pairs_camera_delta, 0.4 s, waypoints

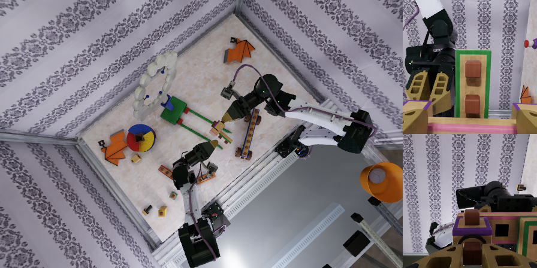R 87 -54 655, -82 58 -1, 1 4 100, 13. L 55 34 716, 82 -57 0, 3 5 100, 65. Camera 950, -1 -11 -99

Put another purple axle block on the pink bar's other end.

R: position x=+3 y=+1 z=-5 rotation rx=+0.6 ry=-0.9 rz=+0.1 grip=-12 | L: position x=+0 y=+0 z=+0 grip=+1
